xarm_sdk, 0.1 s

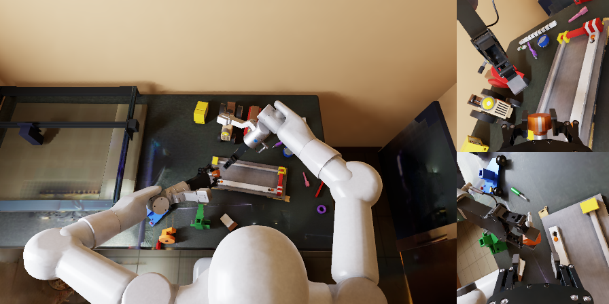R 467 58 154, -30 58 -76, 73 -37 -58, 44. L 444 102 113, 55 -77 -33, -74 -26 -62, 30. Camera 36 52 1191, 42 0 -91, 0 -100 0
right.set_servo_cartesian([466.7, 57.9, 154.4, -142.8, -18.1, 49.6])
right.set_gripper_position(529)
left.set_servo_cartesian([444.2, 101.7, 113.3, -118.0, -45.2, -124.0])
left.set_gripper_position(355)

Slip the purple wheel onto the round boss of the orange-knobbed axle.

right.set_servo_cartesian([465.2, 61.2, 149.0, -141.6, -17.8, 48.1])
right.set_gripper_position(524)
left.set_gripper_position(0)
